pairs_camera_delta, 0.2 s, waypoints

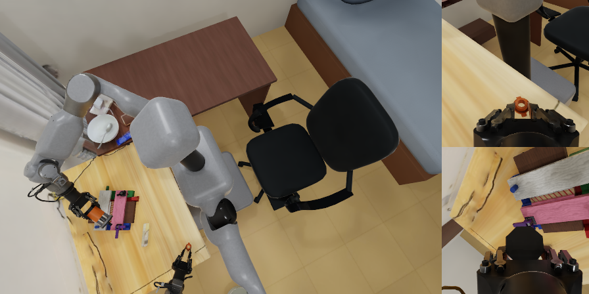R -564 306 968, 35 75 57, 38 -67 64, 52. L -161 500 1055, 13 -43 89, 95 31 0, 21. Camera 1188, 0 -31 -95

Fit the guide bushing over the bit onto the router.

R: position x=+0 y=+0 z=+0 rotation rx=+0.0 ry=+0.0 rz=+0.1 grip=-41 | L: position x=-5 y=-6 z=-24 rotation rx=-1.4 ry=-8.2 rz=-0.5 grip=-21
